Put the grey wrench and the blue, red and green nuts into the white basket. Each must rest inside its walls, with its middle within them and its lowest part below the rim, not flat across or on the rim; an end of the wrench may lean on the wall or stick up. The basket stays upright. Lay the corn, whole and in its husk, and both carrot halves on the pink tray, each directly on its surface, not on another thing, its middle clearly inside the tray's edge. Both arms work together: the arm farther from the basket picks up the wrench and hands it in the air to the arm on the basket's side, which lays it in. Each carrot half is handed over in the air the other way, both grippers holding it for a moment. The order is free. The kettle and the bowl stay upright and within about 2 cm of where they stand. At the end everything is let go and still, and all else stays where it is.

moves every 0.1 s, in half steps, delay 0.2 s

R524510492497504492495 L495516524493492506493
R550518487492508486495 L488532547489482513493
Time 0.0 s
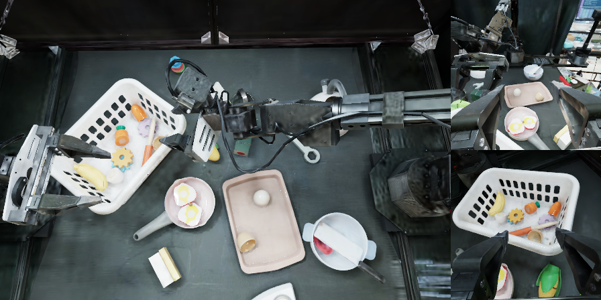C572 R468635307415550516527515595062 L452611277600501497497487401062

R574534492483522472500 L487548561472474528495
R583544490474534462500 L487556561458470537500
R576572493467540453500 L488558553449468542500
R561584498464538449500 L490550552446466543500
R532584500467532453500 L491550550449462547500
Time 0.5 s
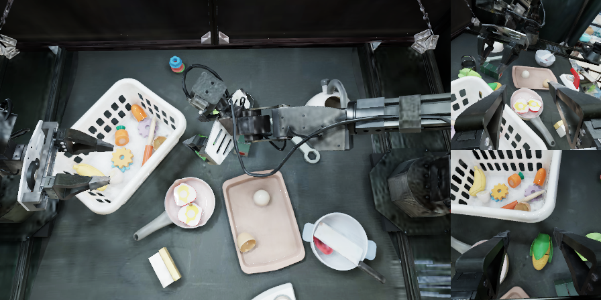C572 R484647307434572523549518586058 L448623287596525511519465408055

R511578500469528460500 L491552550451458548500
R499554504478520474500 L489550549459456549500
R494534504487512484500 L489548549463456550500
R491510501494504493500 L489546549468454550500
R492498499 L490546548468450550500
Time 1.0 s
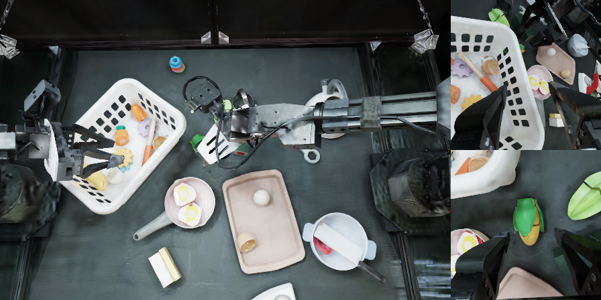C572 R489664307462591516569516570058 L445637296573565520562449440055

R490488503 L488544547474448550500
R490490503 L486544546475448553500
R490490503 L487542544481446553500
R492490503 L486542546484444552500
R493492502 L485540544490444552500
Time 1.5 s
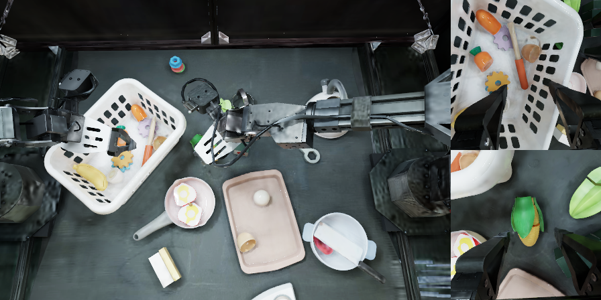C572 R489665307464592515570516570058 L442649304530593523595473483055

R496494500 L481538542494444554500
R497496501 L478536541500452549500
L475534537502458544500
L477526532503470531500
L480518524502478522500
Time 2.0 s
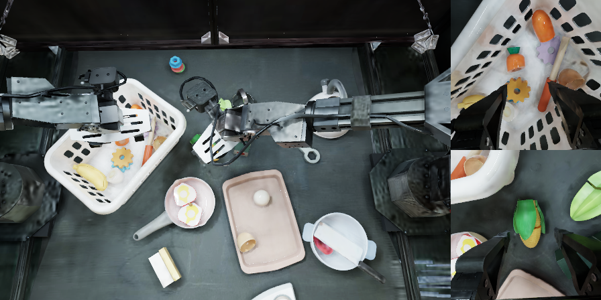C572 R488664307463592515569517570058 L437661310482596519596514523055

L491504518503488510500
L497494512503494503500
L502490511
L501488509
L503488510
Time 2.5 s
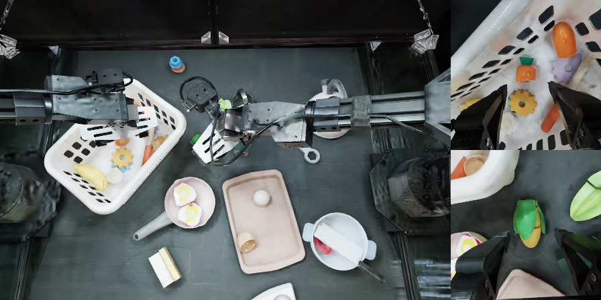C572 R488664307463592515569517570058 L435664312470594517592524531055

L501488509
L502490507
L502490505
L501492503
L500496500
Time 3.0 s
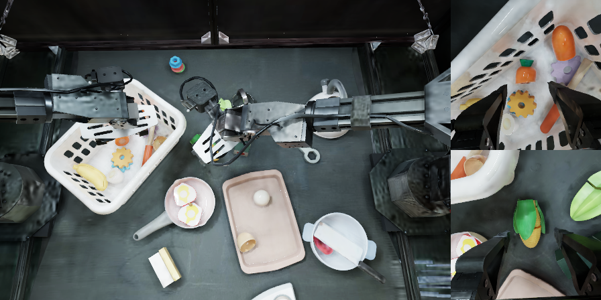C572 R488664307463592515569517570058 L435664313470594518592523532055

hold
hold
hold
R497496501
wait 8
R496512494508498501500 L490516498507502505500
R493526491515496500500 L483532495512504507500
R490542494519494497500 L481540499512502507500
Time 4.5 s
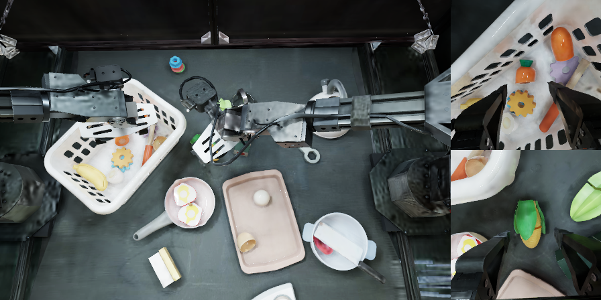C572 R488664308462591517570516570058 L435663314470594519592522533055

R489554500519496497500 L483542504509504506500
R491550507512498496500 L484536507505502504500
R489544506505496498500 L488532504
R489534500 L490526503
R491526501 L491522501
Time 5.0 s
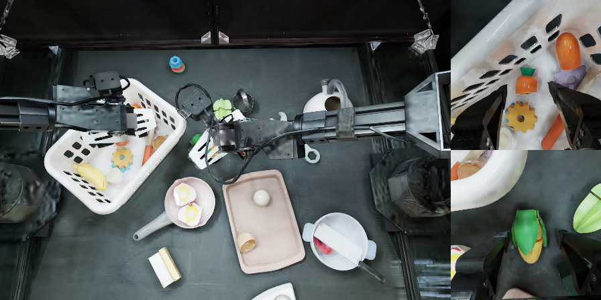C572 R485670309462589526569508572058 L433669315470592526592520534055

R497520501 L491518501
R500514500 L489516500
R502512501 L487516499
R502512501 L487516499
R502512501 L489516500
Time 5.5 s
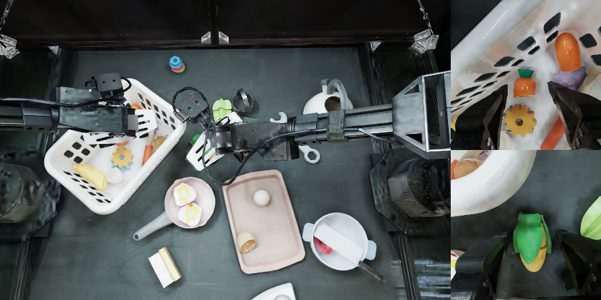C572 R483672309461588526568509573058 L433670315471592527592520534054

R502512501 L487516499
R502510501501500498460 L489516500499500504460
R502504501500500500460 L487514499499500504460
R503504499501500498460 L486514497498500506460
R503504499500502500460 L490510498499500504471
R503504499501502498460 L492508499499500504472
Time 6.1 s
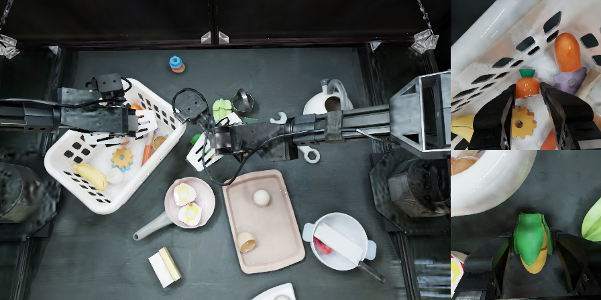C572 R483673309461589526568508573047 L433671315471592527592520534029

R503504499 L492506499499500504472
L492506499
R503504499 L492506499
L490508498
L492508499
L492508499
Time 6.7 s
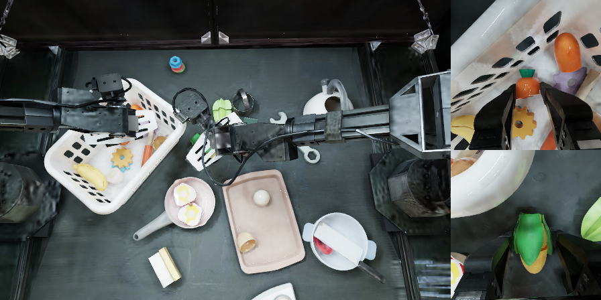C572 R483673310462589526568508573047 L433671315471592527592520534029

L492508499
L494506498
L492508499
L492506499
L492506499
L489506500
L490508498
L492508499
R504476495499500502490 L502484494500502500490
R505450493499498504490 L514458491501502496490
R516418481 L521428478498500489490
R522388470500496506490 L535406471494498478490
R545388445500490504490 L551404462486498458490
R566402419501486503490 L562410456478496442490
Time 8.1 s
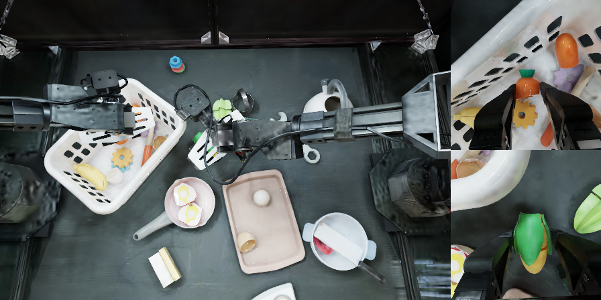C572 R486665308463589526569508572046 L434663313473593524592517536029

R583430397502484501490 L571416450473496431490
R592452386500484500490 L577418451471494426490
R595480383503484499490 L579424447471494426490
R598496386503484499490 L578430443471494426490
R597524390503484499490 L582432440469494426490
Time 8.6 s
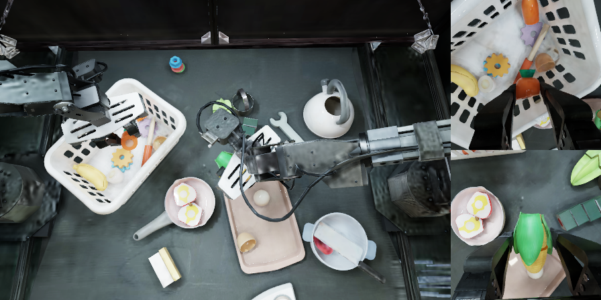C572 R504653287462589523561506579046 L449645302520598505589480540029

R595538393503486499490 L584434438469494426490
R578554417503488499490 L585434443470492428490
R559564437503492499490 L583436447472492433490
R532560467 L580440450477496444490
R517560485502498501490 L576446448481498454490
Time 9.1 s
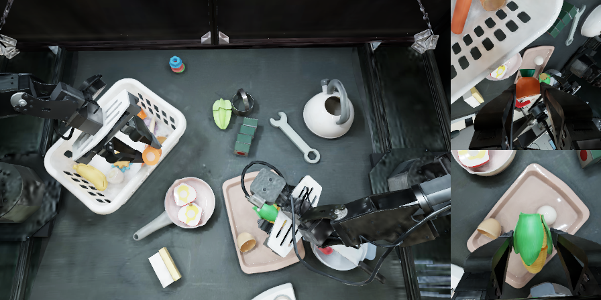C572 R522661266461590521556505583046 L466632291567573488567447553029

R504548495 L558470461488496470490
R501540496501496503490 L543488478492494482490
R501528496 L523498490495496491490
R500520496499496502490 L510500495
R503512499 L505500493
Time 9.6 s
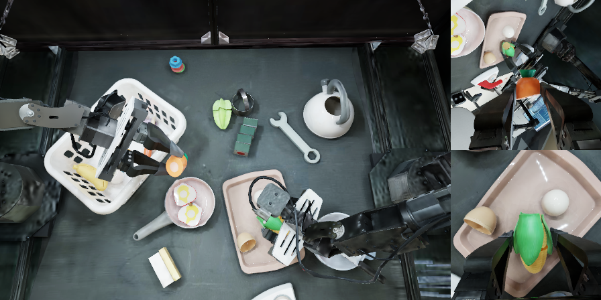C572 R523671264459589522556505583046 L477626285582555486552439560029

R504506500 L505500493
R506504500 L504500495
R504504500 L504500495
R504502500500500500515 L505496493
R506502502500500500515 L502500494
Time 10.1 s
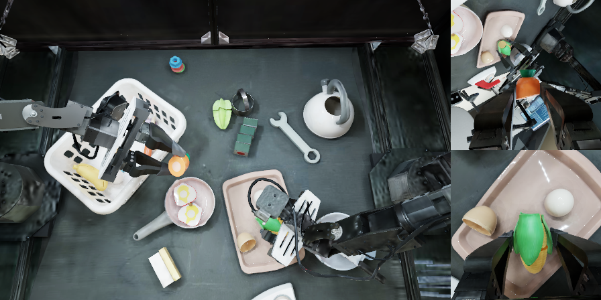C572 R522672263458589521555506583046 L477626285582555486551439560029

R504502500500500500512
hold
hold
hold
hold
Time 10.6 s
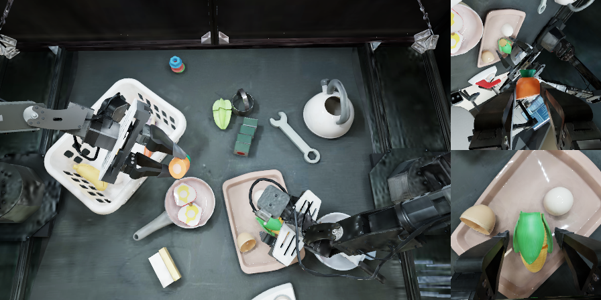C572 R523673263459589521555506583059 L478626284582555485552439560029

R506474491499498502500
R511450483498496506500
R524428492489500511500
R534420507481504516500
R524426516465506525500
R506430517451510532500
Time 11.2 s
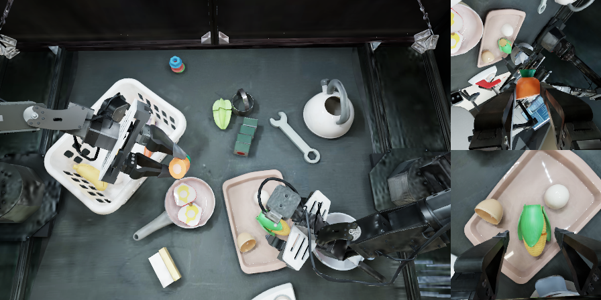C572 R527662261453587515553514583059 L478626284582555485552439560029

R483434517445512541500
R469436514445514547500
R448436512452514556500
R434436515457518560500
R419438520473522563500
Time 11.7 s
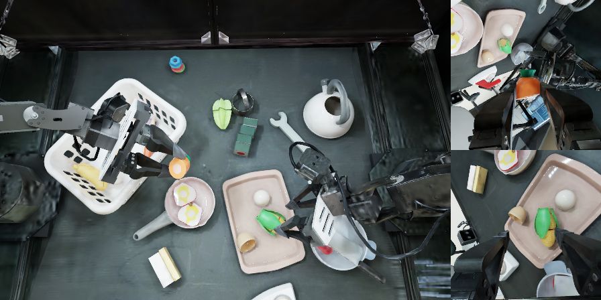C572 R524648263428569488547560565059 L478626284582555485552439560029

R408440526484528563500
R397448537497540561500
R395450538509544559500
R397450543524552554500
R404450553530560550500
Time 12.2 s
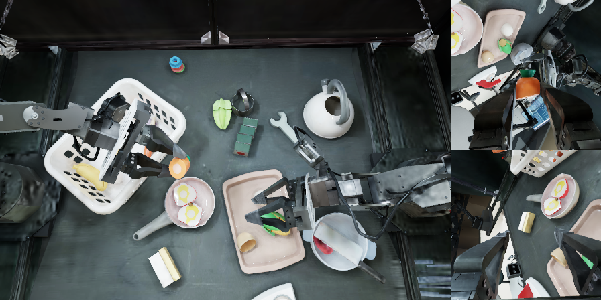C572 R505637268404528500524581553059 L478626284582555485552439560029

R421458559530560540500
R433466562526558532500
R451470554517542524500
R467478541509530516500
R481486527503516508500
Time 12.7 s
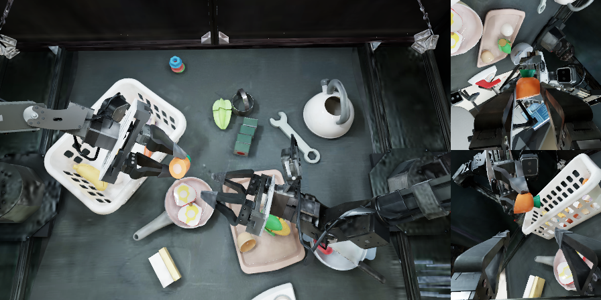C572 R488629279408497540524576561059 L478626284582555485551439560029

R489490517503508503500
R494490510
R496492511
R496490511
R496490511
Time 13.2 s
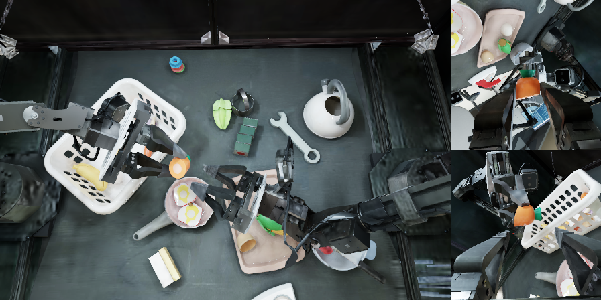C572 R486628280411494545525576560059 L478626284582555485551439560029

R497494507
R499496504
hold
hold
hold
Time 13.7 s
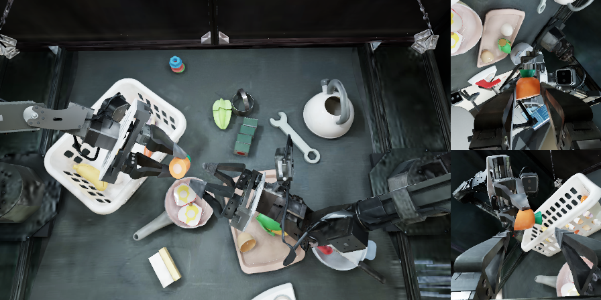C572 R485627281411493546525576560059 L478626284582555485551439560029

R487490506501506496500
R475482509503510493500
R469488518502510490500
R467498524502510490500
R472504523500506494500
R474502518
R480502507
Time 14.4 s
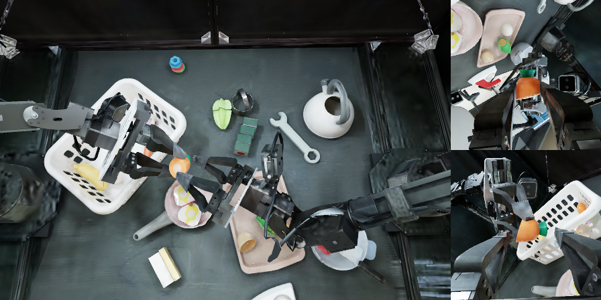C572 R479626285415497552534572561059 L478626284582555485551439560029

R484500502501498498500
R490500498
R496498499
R497496497
hold
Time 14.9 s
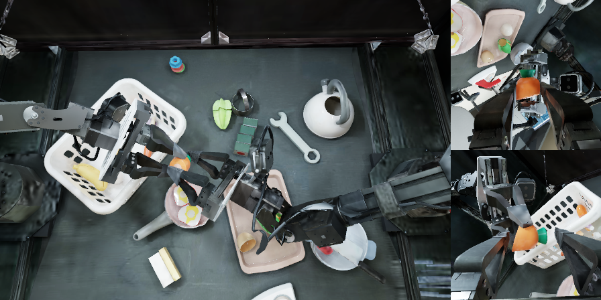C572 R477626287415498552535572560059 L478626284582555485551439560029

R497498497
R500498496
R500496500499498502460
R502500501500500500460
R502498501497500501460
R502498501498500499461
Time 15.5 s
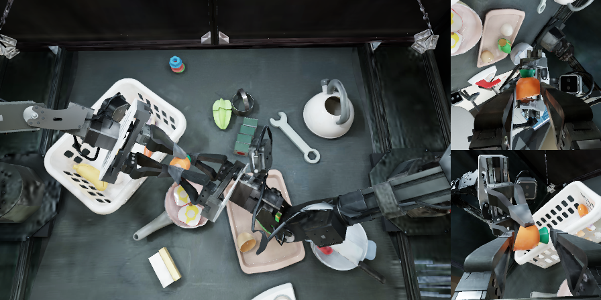C572 R476626286414497551534571561039 L478626284582555485551439560029

R502500501498500499462
R501500503500500500462
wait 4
L500500500500500500517
L500500500500500500517
L500500500500500500514
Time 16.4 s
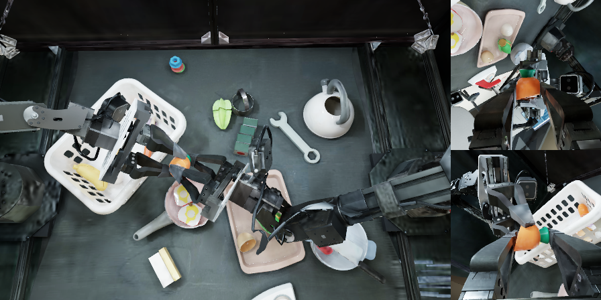C572 R476626286414498551534572561038 L478626284582555485552439560030

hold
hold
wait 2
R519500484 L482482508501498496500
R540504469501496498490 L464464516502496494500
R560500472498490493490 L441456518504496500500
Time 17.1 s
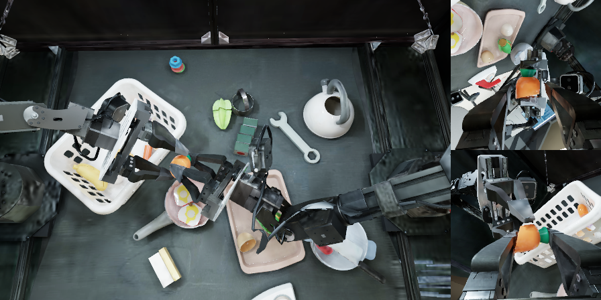C572 R477626287414498552535571561037 L477625284583554485551438559045

R573494483497484486490 L431460518507498505500
R566500489495472474490 L428480519514496514500
R557516486493460463490 L431498522521492523500
R547534484497454454490 L433526534527488534500
R543546483501454449490 L436542542533488541500
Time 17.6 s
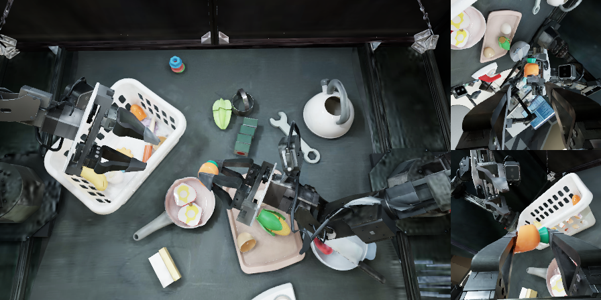C572 R491625282407511536533569564036 L464617287580559491552438558045

R537562476505452444490 L444558549538488545492
R532568474506454442490 L450570551542488546492
R527576476510454437490 L458580559547486551495
R520576478512454436490 L461596562547484555500
R512570481512456436490 L462608569552482559500
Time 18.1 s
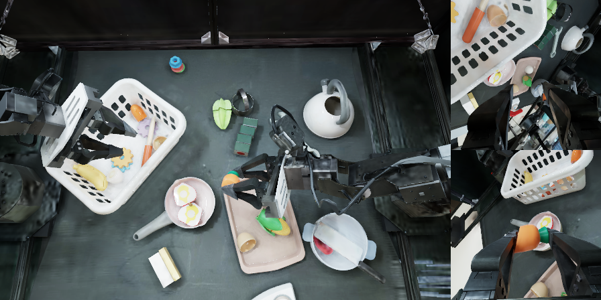C572 R500637277413550504534553578036 L452630297556581517566444551037

R507572481512458436490 L462612575555482562500
R507572483514458437490 L465608579555482562500
R505570487516460437490 L467602579556482561500
R504570491517460436490 L468584576548482549500
R501566492517460436490 L470568572540484539500
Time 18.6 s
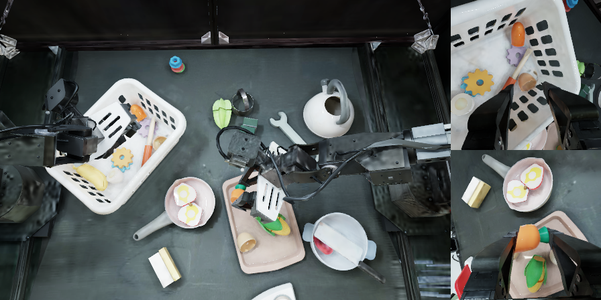C572 R504652273448585488525529592036 L444654312511583554579460546037

R509564495517464440490 L483544555528492522500
R515560495516468444490 L494526543516498508500
R519556495511476455490 L500510528508500501500
R521554495508484464490 L495504517
R509544495504492480490 L494502510
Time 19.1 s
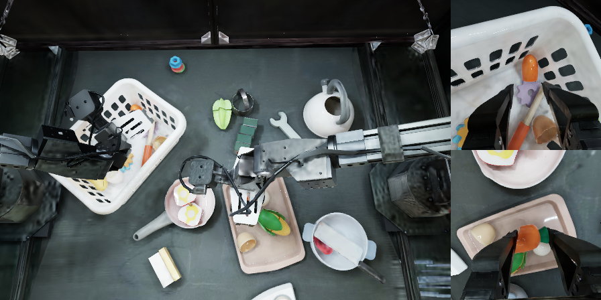C572 R507666274493599492509509599036 L442664322495573569582464544037

R498538493501496492490 L493500506
R491526490 L493500506
R488518491499498502490 L493500506
R491512490 L493500506
R495508490 L494500504
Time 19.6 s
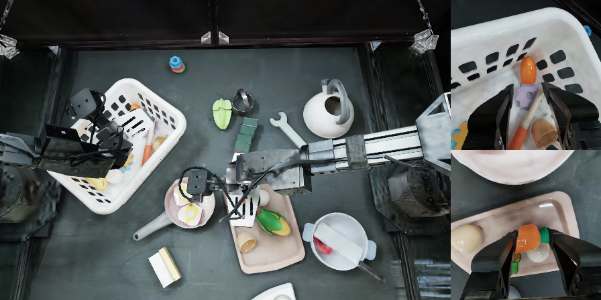C572 R509673275501600494506506600036 L442664323495572569582463544037

R497504490 L493502502
R497506490 L496500500
R497504490
R497504492
R496498494
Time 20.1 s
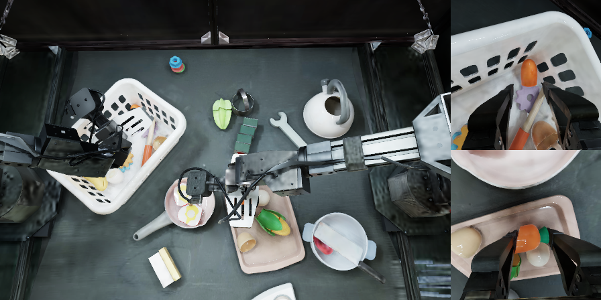C572 R508674274501600494506506600036 L441664323494572570582464544037

R497498497
hold
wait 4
R500500500500500500518 L495514513503504503500
R500500500500500500518 L490530526505510509500
R493466502499500504515 L494534532504510506500
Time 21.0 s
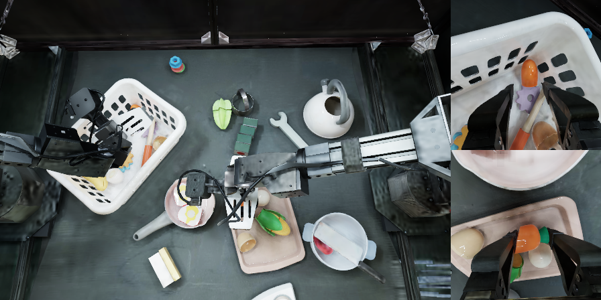C572 R508674274501600494505506600038 L441664324495571570583464543037

R485434505499502508500 L500530532503506503500
R488410508500502506500 L506522524
R496406509 L503520519
R505428510500502500500 L504514512498502499500
R509448510501502498500 L507512509
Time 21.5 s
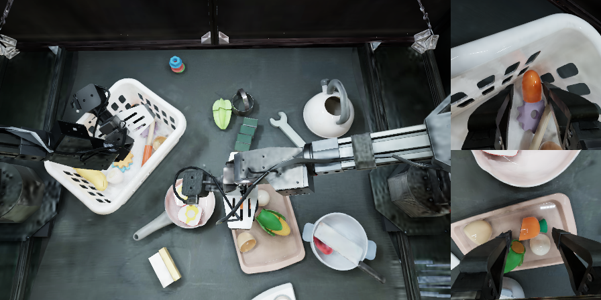C572 R507663273500600493504507600052 L440670330496569572585465539037

R505470510 L506506507
R500480511 L503504503
R498486510 L504500501
R496486509 L506500502
R496488509 L504500501
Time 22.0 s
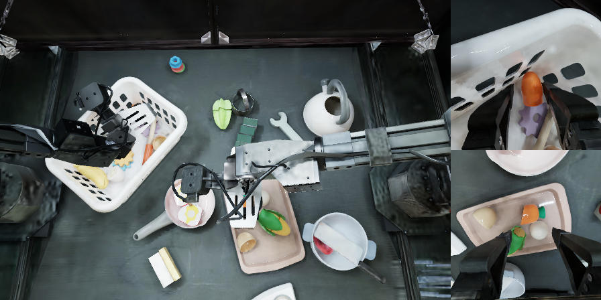C572 R508658273502600493504507600052 L441671331497570571586465538037

R498488510 L504500501
R497492507 L504500501501500498463
R499496504 L504500501501500498463
L502500501501502498477
L503500499501500498478
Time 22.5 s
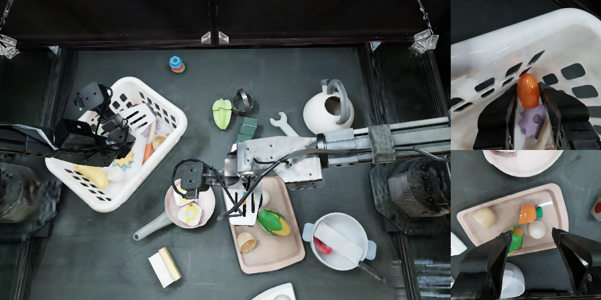C572 R508657274501600493505507600052 L441672331497570572586465538023

L500500500500500500478
L498500499500502500479
hold
hold
hold
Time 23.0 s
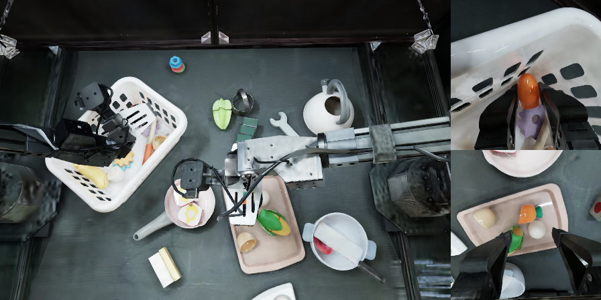C572 R508656274501600493505507600052 L441672331498570572586464538022

hold
hold
hold
hold
hold
hold
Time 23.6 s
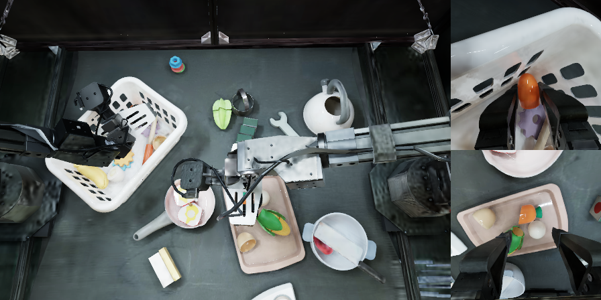C572 R508656274501600493505507600052 L441672331498570572586464537022

R500486485497498512509 L507476488
R496470466496494522509 L511454477501502496490
R488464454491498544505 L515422461498506489490
R481464445487502560500 L515402450496510483490
R470458452485508571500 L526396435482524474490
R465456458485512576500 L541398424473536466490
R463452475486516574500 L558414413465546463490
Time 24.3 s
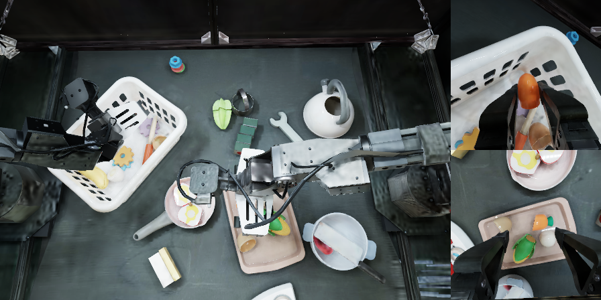C572 R504648267465593488503514599060 L442656323508572569584458534022

R461448485486520574500 L572426408461550461490
R464452510488524570500 L587438405460550461490
R469454529488528568500 L598438408460548459490
R474460546492532565500 L596446419464542460490
R477466558495534562500 L590448428468538462490
